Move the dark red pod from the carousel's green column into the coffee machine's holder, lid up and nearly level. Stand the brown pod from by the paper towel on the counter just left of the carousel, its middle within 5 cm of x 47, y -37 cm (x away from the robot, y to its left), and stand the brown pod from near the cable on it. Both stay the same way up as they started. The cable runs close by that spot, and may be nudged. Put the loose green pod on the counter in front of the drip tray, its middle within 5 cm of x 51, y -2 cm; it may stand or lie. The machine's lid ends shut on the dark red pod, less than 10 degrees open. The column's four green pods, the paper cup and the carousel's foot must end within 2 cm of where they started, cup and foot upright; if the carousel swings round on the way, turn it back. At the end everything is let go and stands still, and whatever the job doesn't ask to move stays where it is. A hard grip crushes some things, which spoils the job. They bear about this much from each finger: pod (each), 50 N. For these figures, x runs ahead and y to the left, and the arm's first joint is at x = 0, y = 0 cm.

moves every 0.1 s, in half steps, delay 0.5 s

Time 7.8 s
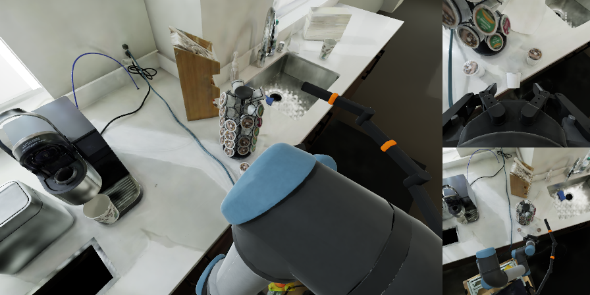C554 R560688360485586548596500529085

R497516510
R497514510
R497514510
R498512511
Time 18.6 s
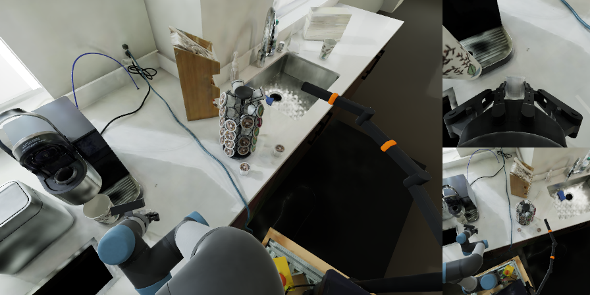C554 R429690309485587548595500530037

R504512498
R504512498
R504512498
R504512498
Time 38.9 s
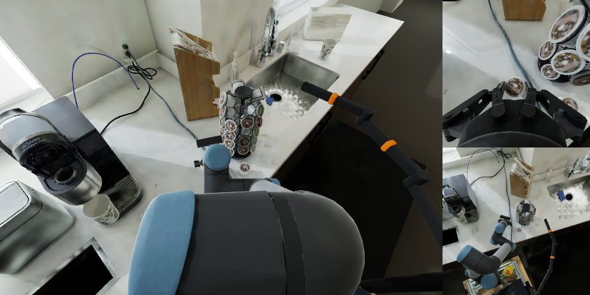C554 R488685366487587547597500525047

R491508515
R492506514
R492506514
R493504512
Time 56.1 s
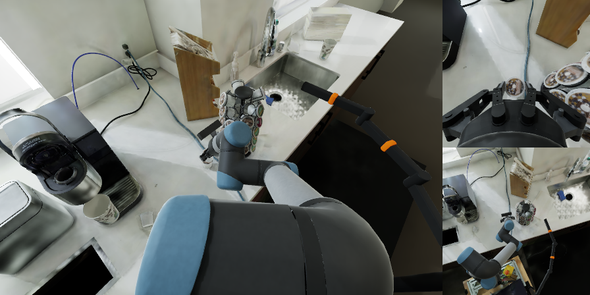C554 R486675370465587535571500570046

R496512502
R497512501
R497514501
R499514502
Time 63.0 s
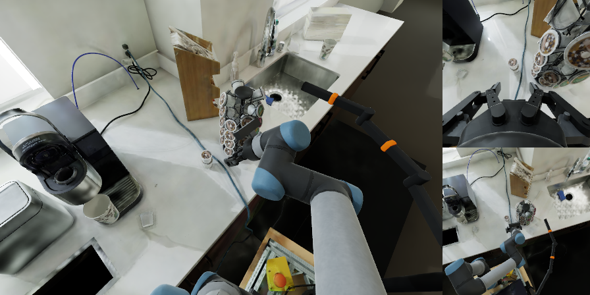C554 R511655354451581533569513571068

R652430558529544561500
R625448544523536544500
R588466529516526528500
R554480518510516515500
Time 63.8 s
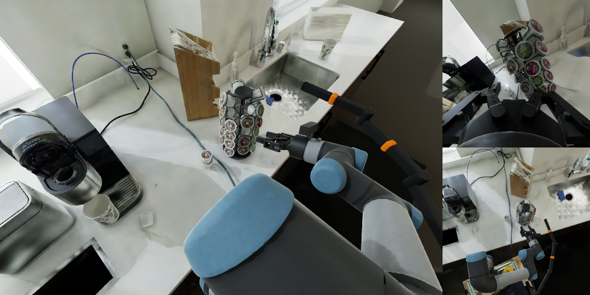C554 R537641367425530559565546560068

R503500502
hold
hold
hold
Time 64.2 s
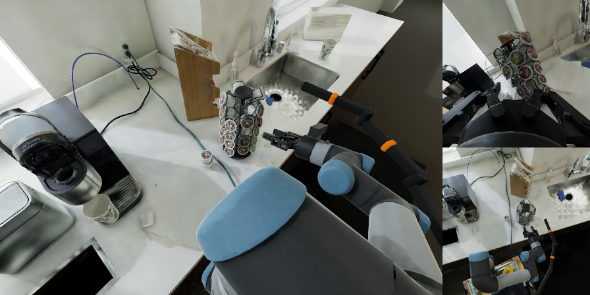C554 R542639368427525563566547558068

hold
hold
R496502511
R496506523
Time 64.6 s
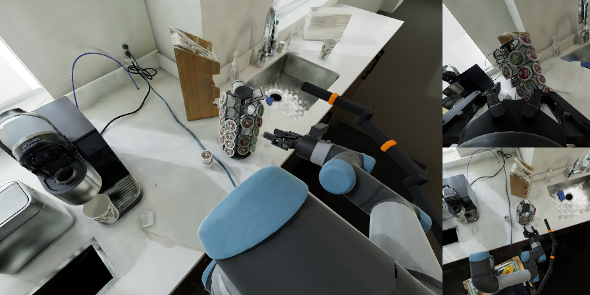C554 R543639368427525563566547558068

R494506529
R492508537
R490508541
R490508541
R490506536
R491506534
R491506532
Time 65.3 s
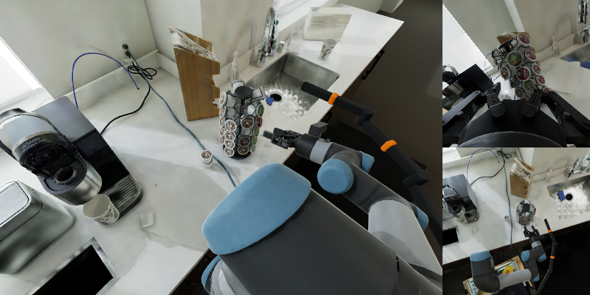C554 R543640370427525563566547558068

R489506531
R490506529
R489504526
R491504523
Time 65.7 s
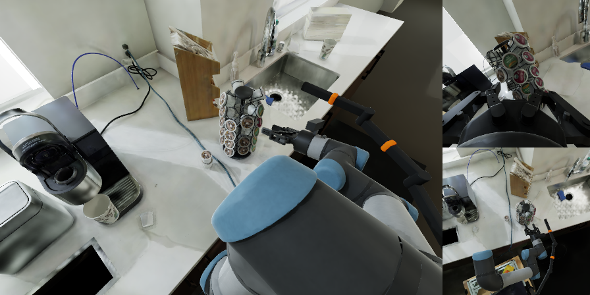C554 R542641376427525563566547558068

R489504519
R488504516
R488502516
R487502513
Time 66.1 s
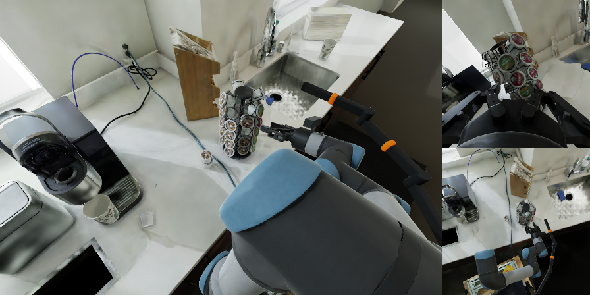C554 R541641379427525563566547558068

R487502513
R488502512
R488502512
R489502510
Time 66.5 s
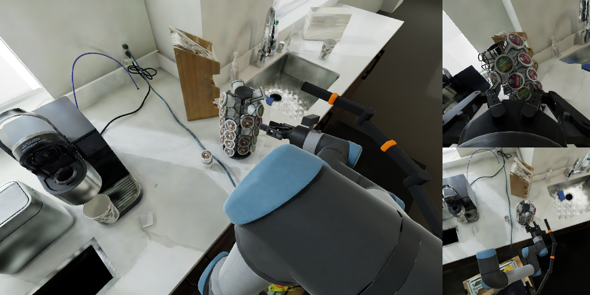C554 R541642381427525563566547558068

R490502508
R490500508
R490500506
R490500506
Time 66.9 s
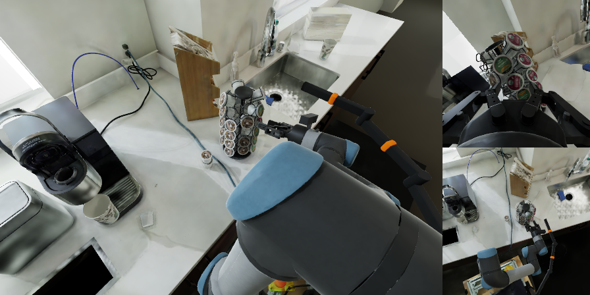C554 R539643383427525563566547558068

R490500506
R490502506
R490502506
R490502506
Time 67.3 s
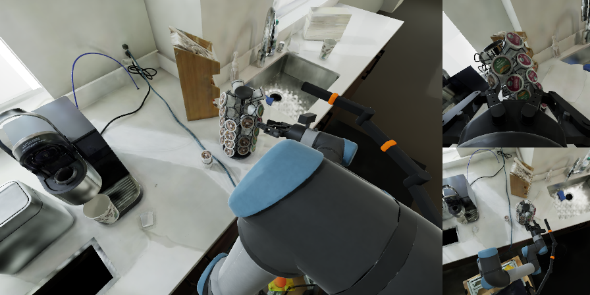C554 R539643384427525563566547558068

R490502506
R488502505
R488502505
R491502504
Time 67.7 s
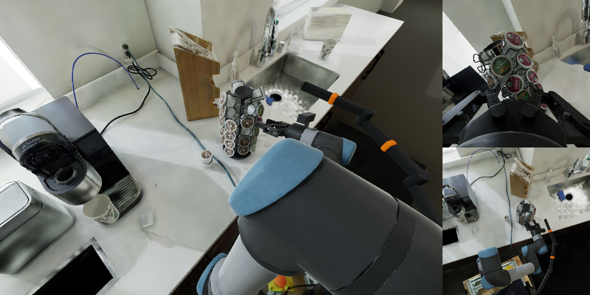C554 R538643384427525563566547558068

R492502502
R493500500
R494500499
R494500499
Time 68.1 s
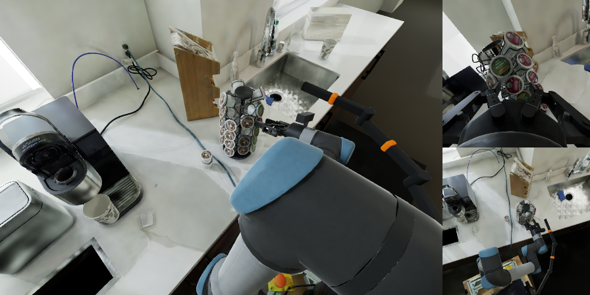C554 R538643385427525563566547558068

R496500500
R496500500
hold
hold
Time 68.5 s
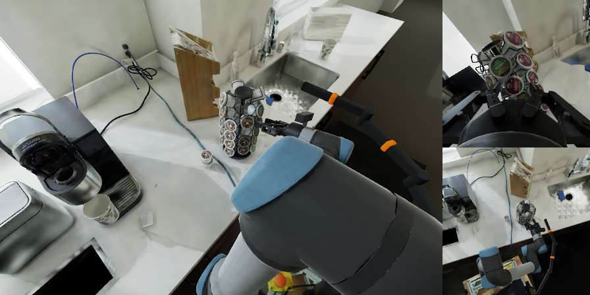C554 R537643385427525563566547558068

hold
hold
hold
R501500498500500500460
R501500498500500500460
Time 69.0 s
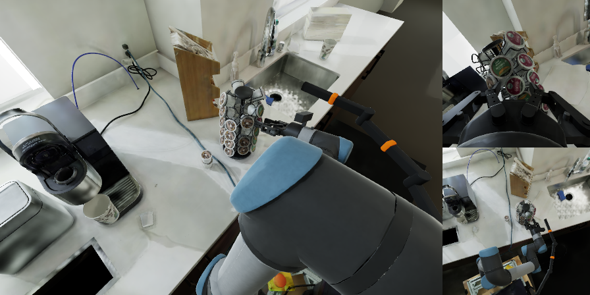C554 R536643385427525563566547558068

R501500498500500500460
hold
R502500501500500500460
R502498501500500500460
R502498501500500500460
R502498501500500500460
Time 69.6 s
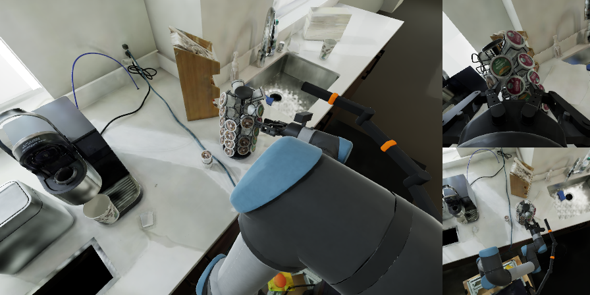C554 R536643385426525563566547558062

hold
hold
hold
hold
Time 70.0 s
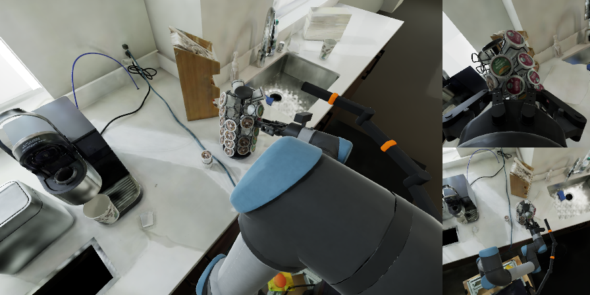C554 R536644385426525563566548558046

R509494496
R518490490
R525486485
R529484482
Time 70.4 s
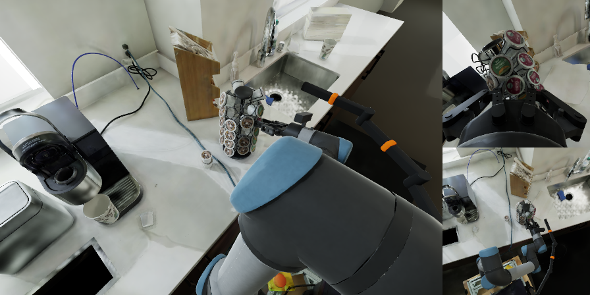C554 R536643385426525563566548558046

R533482480
R533482480
R532482477
R530482476
R524484468
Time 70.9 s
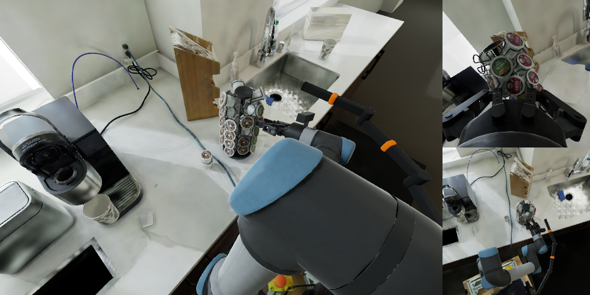C554 R539642384426525563566548558046

R517486464
R511488458
R506490466
R497488466
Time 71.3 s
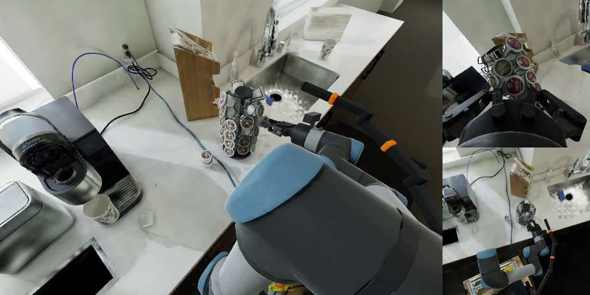C554 R543640382426525563566548558046

R490486466
R485484463
R481482461
R480482460
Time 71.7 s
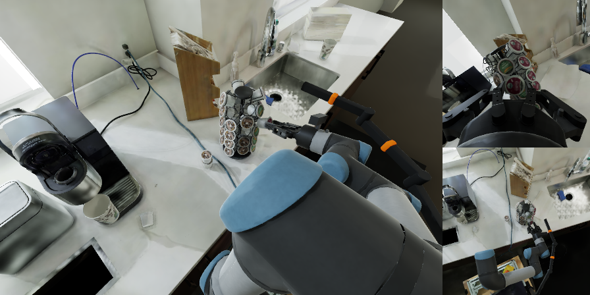C554 R545638377426525563566547558046

R481486465
R469472454
R460460442
R459456441
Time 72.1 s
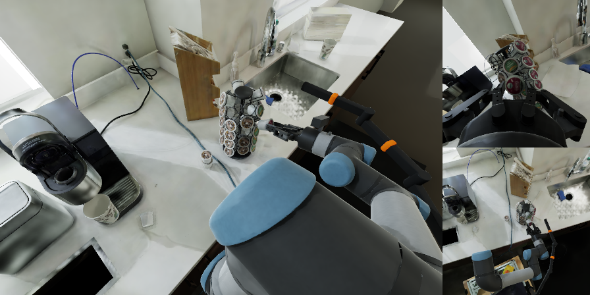C554 R544636374426525563566547559046

R461458444
R471472459
R480484474
R488494486
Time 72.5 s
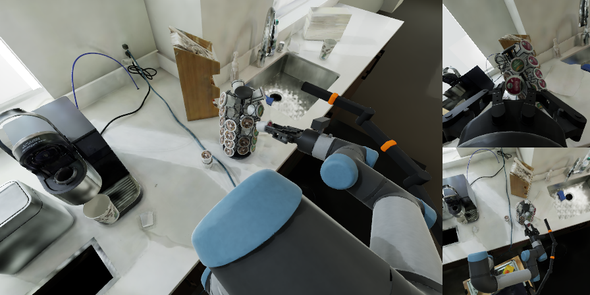C554 R541633369426525563566547559046

R493500491
R494502494
R496504495
R497504498
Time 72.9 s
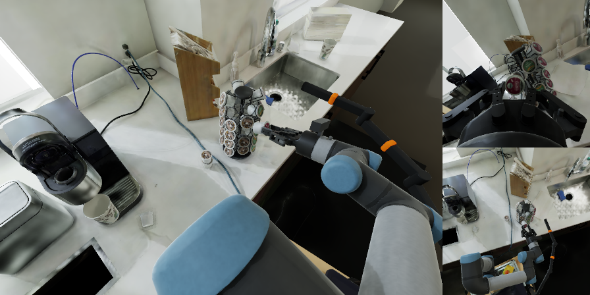C554 R538628363426525563566547559046

hold
hold
hold
hold
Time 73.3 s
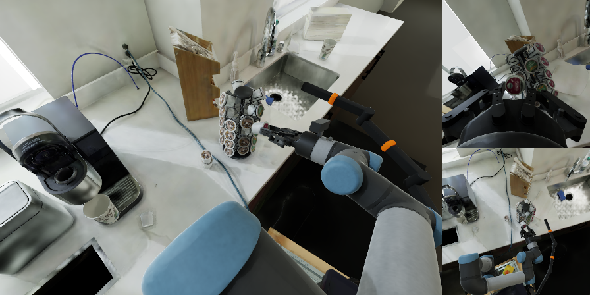C554 R537627362426525563566547559046

hold
R495500501498498499490
R474502501494492499490
R443504501486484496490
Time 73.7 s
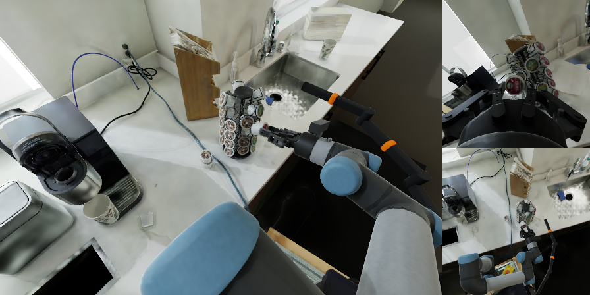C554 R536628362426525563566547558046

R408506499479474492490
R371508498469464489490
R338510490462454482490
R310512483454448475490
R289512472450444466490
R272512460447442457490
R263510448448444446490
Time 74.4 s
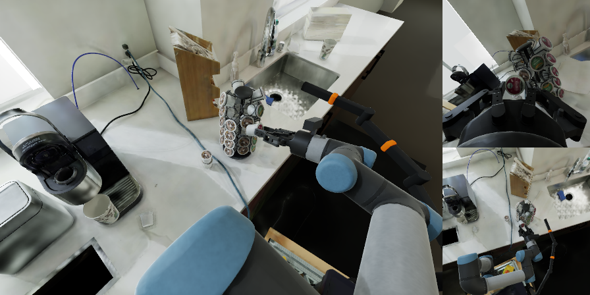C554 R531628362423529557563550560046

R258504438452448439490
R259496429460454430490
R260486423469460426490
R262476415480466423490
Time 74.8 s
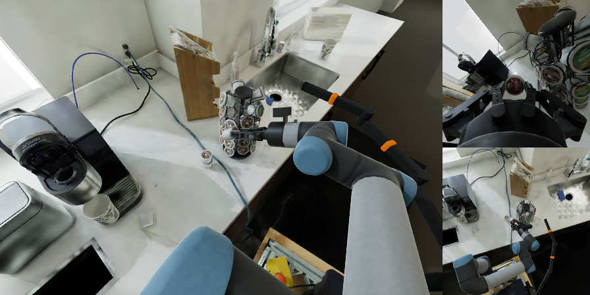C554 R505630359417547530554556563046

R267464410492474423490
R270450405506482427490
R277438402517488433490
R283426399526494441490
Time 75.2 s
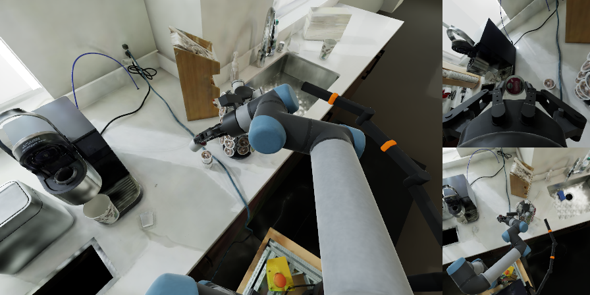C554 R476631351429570500555555563046

R294418396533498452490
R307412395537500461490
R323410395538502471490
R341414399536504479490
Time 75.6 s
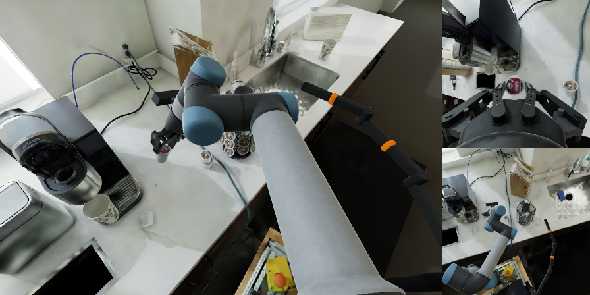C554 R448627340455589491563538568046

R367420407533504487490
R393432422527504493490
R423450442520504498490
R451466461513502498490
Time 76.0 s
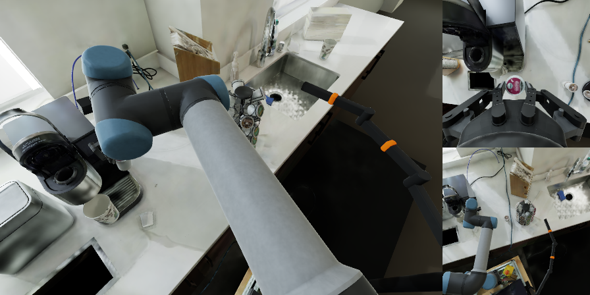C554 R424618328475597503567515572046

R471480478507502500490
R484488488
R491494495
R494496499
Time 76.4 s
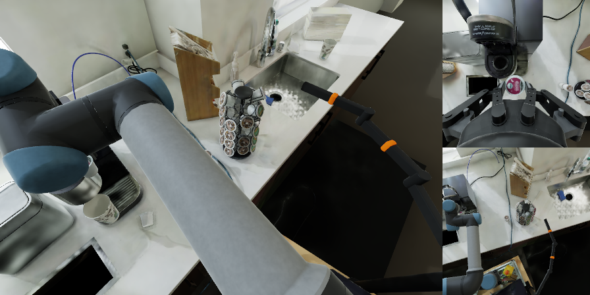C554 R409609317480597516569502572046

R496498500
R496498500
hold
hold
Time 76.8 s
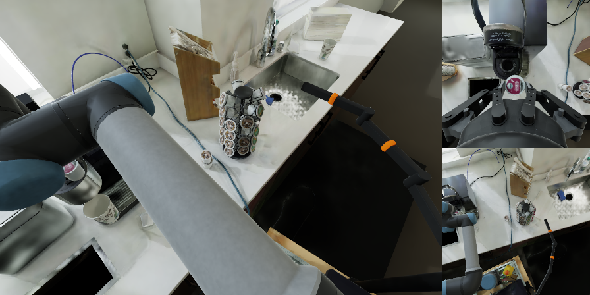C554 R406607315480596519570500572046

hold
hold
hold
R490504506
R480508509
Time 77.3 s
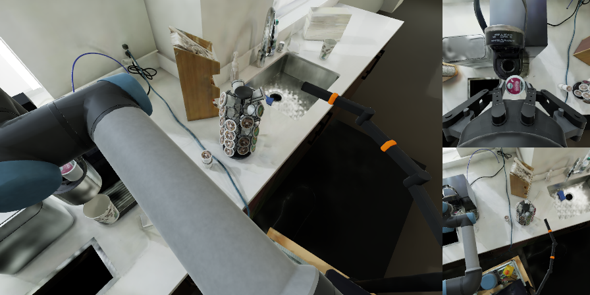C554 R405606314480596519570500572046

R470510512
R464512514
R460514516
R458514517
R464514514
R464514514
R464514514
R461514514
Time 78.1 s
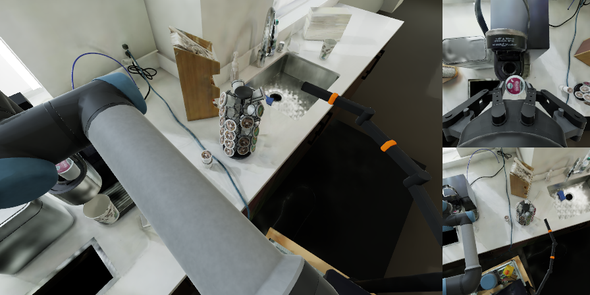C554 R401608316480596519570500572046

R465512512
R467516513
R470520512
R472524511
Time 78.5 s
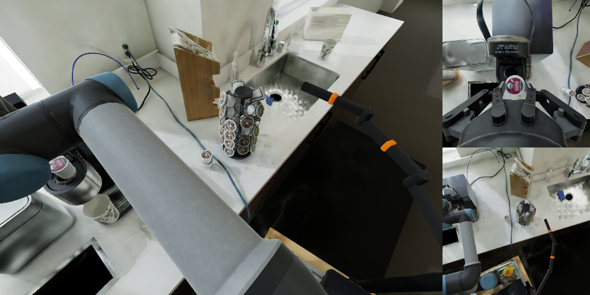C554 R397609318480596519570500572046

R476522509
R483524506
R488526505
R493528503
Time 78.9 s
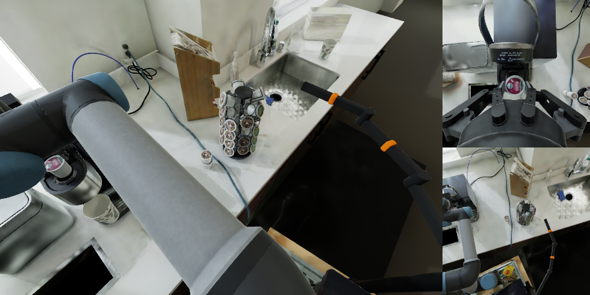C554 R393611319480596519570500572046

R497528501
R500524500
R500524500
R501524498
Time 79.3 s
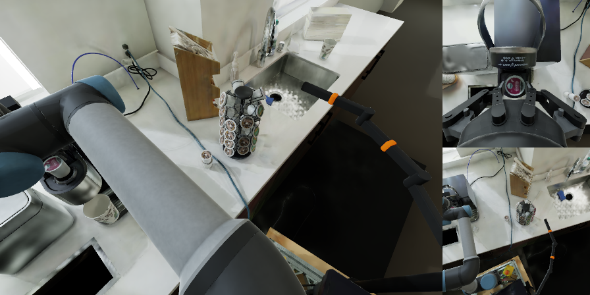C554 R390614320480596519570500572046

R501524498
R501524498
R501524498
R501522498
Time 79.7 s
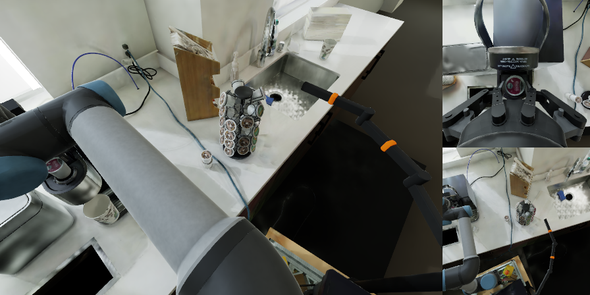C554 R389616321480596520570500572046

R501520498
R501518498
R501518498
R503516499
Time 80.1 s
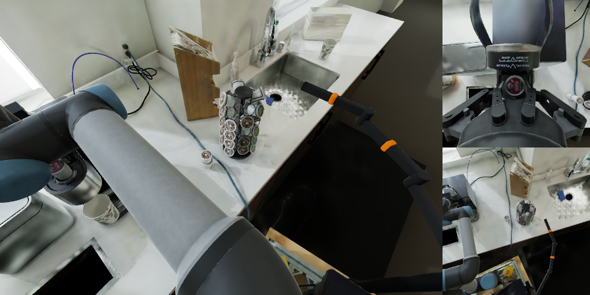C554 R389618321480596520570500572046

R503516499
R504516498
R503516499
R503516499
